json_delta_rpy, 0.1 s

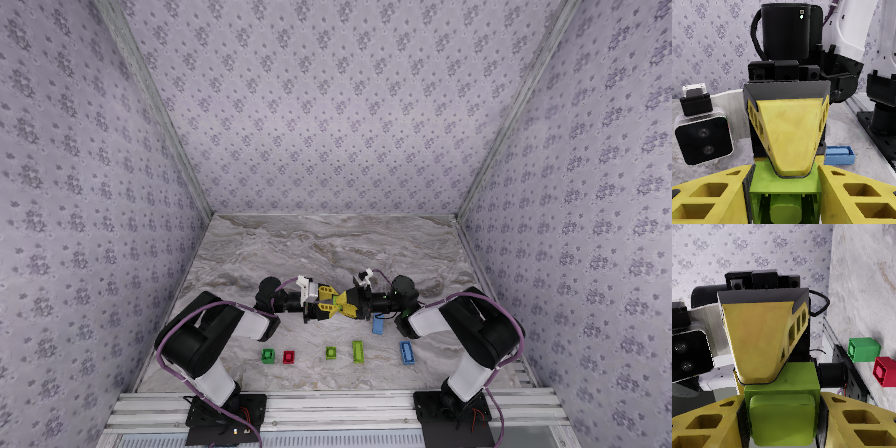R 227 5 162, -3 100 -2, -2 -2 -100, 31. L 230 13 172, 1 -100 1, -100 -1 -1, 31. Camera -119 37 875, 68 -3 -73, -2 -100 3

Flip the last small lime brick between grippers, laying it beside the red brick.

{"right": {"position": {"x": 0.3, "y": 0.5, "z": -0.5}, "rotation": {"roll": -0.2, "pitch": 0.1, "yaw": 0.3}, "grip": 0.75}, "left": {"grip": 0.22}}
